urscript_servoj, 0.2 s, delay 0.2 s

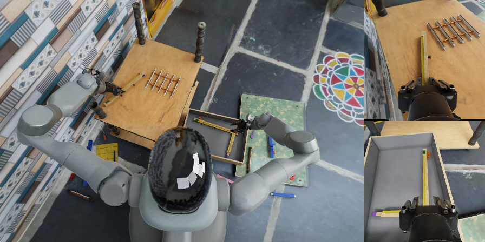R joints 20 37 -102 67 53 8 -37, 474 -307 160, 12 49 -86, 97 -25 0, 42. L joints 118 29 -55 -80 -83 19 31, 569 395 374, 39 -32 -86, -63 -78 0, 20. Camera -41 0 1533, 36 2 -93, 9 -100 2
servoj([0.3525, 0.6448, -1.7862, 1.1747, 0.9195, 0.1366, -0.6385]) # right
rq_move(144) # right
servoj([2.0665, 0.5122, -0.9521, -1.3958, -1.4490, 0.3348, 0.5371]) # left
rq_move(202) # left

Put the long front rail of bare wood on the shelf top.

rq_move(141) # right
servoj([2.0724, 0.5161, -0.9540, -1.3944, -1.4528, 0.3322, 0.5319]) # left
rq_move(255) # left
